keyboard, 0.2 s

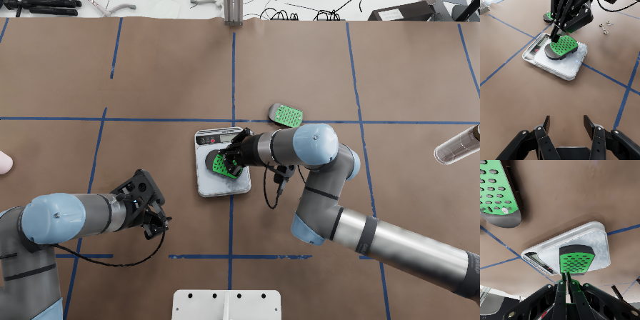R -35 712 271, -61 76 23, -35 0 -94, 6. L -196 731 127, 31 93 21, 57 0 -82, 71. Camera 786, 1 94 33, 100 -1 0

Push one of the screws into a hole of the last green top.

R> r1 z15 L> x1
